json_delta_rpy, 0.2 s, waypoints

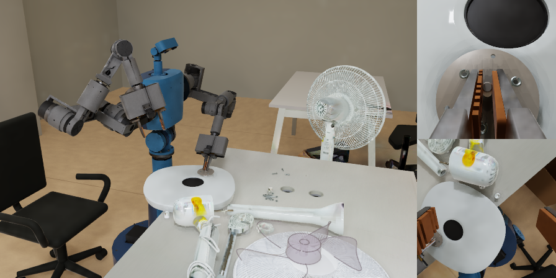R 220 -484 371, 30 4 -95, -66 -71 -24, 68. L 275 -111 80, -2 -67 -74, -100 3 -1, 6. Camera 863 -1675 826, -32 88 -34, 94 34 0

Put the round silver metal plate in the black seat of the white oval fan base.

{"right": {"position": {"x": 0.2, "y": 0.0, "z": 0.2}, "rotation": {"roll": -0.1, "pitch": 0.0, "yaw": 0.1}}, "left": {"position": {"x": -17.2, "y": -46.6, "z": 1.8}, "rotation": {"roll": -1.9, "pitch": -0.3, "yaw": 2.0}, "grip": 0.00}}
